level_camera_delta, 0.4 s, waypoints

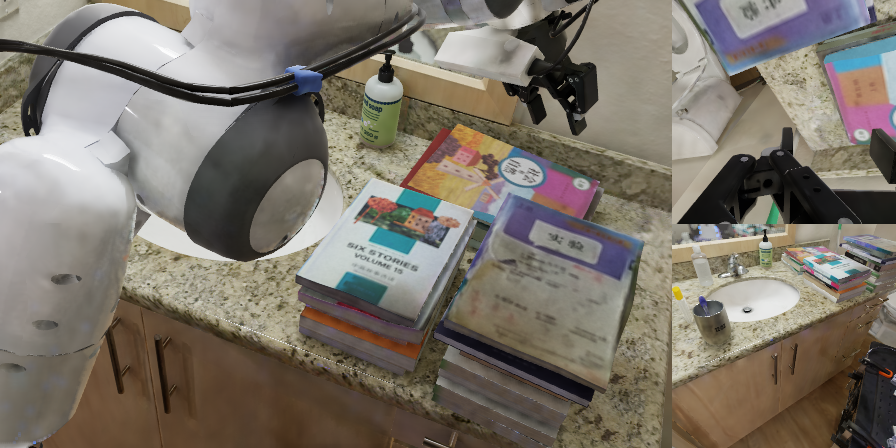R 329 530 779, 48 88 -4, -55 33 77, 60. Camera 813, 6 68 73, 100 -8 0

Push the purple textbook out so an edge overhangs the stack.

R555539432521529517499
